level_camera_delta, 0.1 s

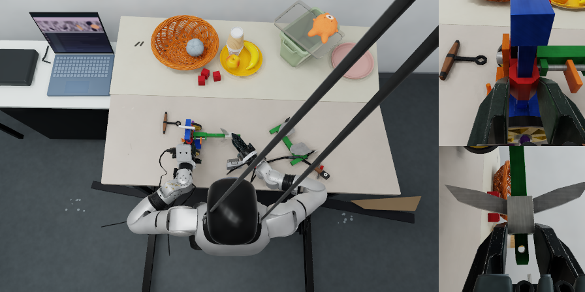R 59 956 348, -60 0 80, 2 -100 1, 22. L -103 963 325, 6 35 94, 100 -5 -4, 22. Camera 1046, 1 95 31, 100 -1 0

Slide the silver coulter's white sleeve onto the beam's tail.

R493500500501499499478 L500500500500500500478
